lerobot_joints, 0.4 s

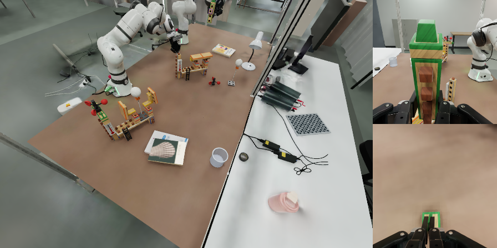R joints 63 55 35 -79 -60 106 133, 134 158 40, 48 -14 -86, -26 -96 1, 6. L joints -55 -31 38 -146 -67 125 113, 402 232 424, 1 -97 -26, -100 -1 1, 32. Camera 865 -1173 860, -23 55 -80, 89 46 6
{"right_j1.pos": 63.4, "right_j2.pos": 54.8, "right_j3.pos": 34.8, "right_j4.pos": -79.3, "right_j5.pos": -59.8, "right_j6.pos": 106.1, "right_j7.pos": 132.8, "right_grip.pos": 7, "left_j1.pos": -54.7, "left_j2.pos": -31.2, "left_j3.pos": 38.2, "left_j4.pos": -146.1, "left_j5.pos": -66.9, "left_j6.pos": 125.0, "left_j7.pos": 112.7, "left_grip.pos": 36}

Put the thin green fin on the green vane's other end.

{"right_j1.pos": 62.4, "right_j2.pos": 51.8, "right_j3.pos": 35.8, "right_j4.pos": -80.8, "right_j5.pos": -58.5, "right_j6.pos": 105.3, "right_j7.pos": 132.1, "right_grip.pos": 0, "left_j1.pos": -54.7, "left_j2.pos": -31.2, "left_j3.pos": 38.2, "left_j4.pos": -146.1, "left_j5.pos": -66.9, "left_j6.pos": 125.0, "left_j7.pos": 112.7, "left_grip.pos": 0}
